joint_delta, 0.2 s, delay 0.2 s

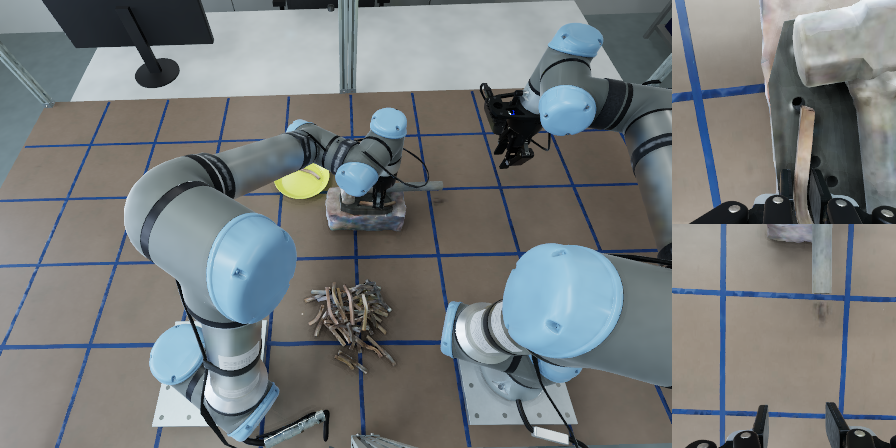R joints 73 -101 107 -97 -87 -110, 438 -351 286, 1 3 -100, 100 6 1, 42. L joints -123 -109 -100 -60 90 -116, 415 -59 130, 0 0 -100, 99 -16 0, 16. Camera -130 40 975, 49 2 -87, -1 -100 -3

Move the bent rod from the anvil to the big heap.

R500500500500500500501 L501503496508498501484
